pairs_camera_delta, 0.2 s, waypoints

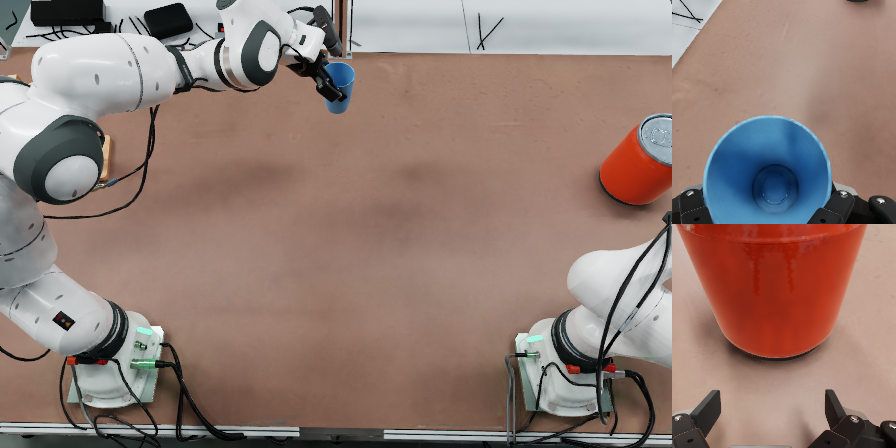R 987 -84 1254, -63 -3 77, 50 -78 37, 88. L 6 -330 1093, 56 23 79, 27 86 -44, 76. Camera 1144, 0 -45 -89

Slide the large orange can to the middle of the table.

R: position x=-3 y=+9 z=+20 rotation rx=-0.7 ry=+0.5 rz=+0.2 grip=+1 | L: rotation rx=+0.1 ry=+0.1 rz=+0.0 grip=-40
